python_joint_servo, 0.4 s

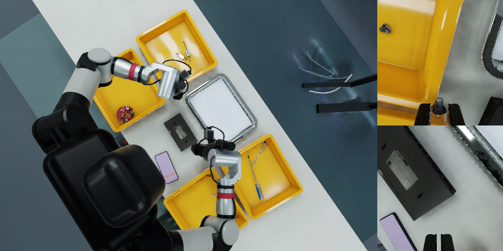R joints -61 -46 53 -90 -78 75 -88, 287 -93 95, -26 30 -92, 66 -64 -39, 0. L joints -51 51 -41 -100 48 88 30, 342 217 94, 4 6 -100, 18 -98 -5, 14. Camera 287 -6 1221, 2 3 -100, 83 -56 0
right.servo_j([-1.072, -0.799, 0.919, -1.568, -1.365, 1.310, -1.541])
right.gripper.move(0.000)
left.servo_j([-0.892, 0.891, -0.717, -1.747, 0.845, 1.537, 0.520])
left.gripper.move(0.014)

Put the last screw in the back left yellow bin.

left.servo_j([-0.896, 1.064, -0.671, -1.483, 1.017, 1.303, 1.150])
left.gripper.move(0.000)
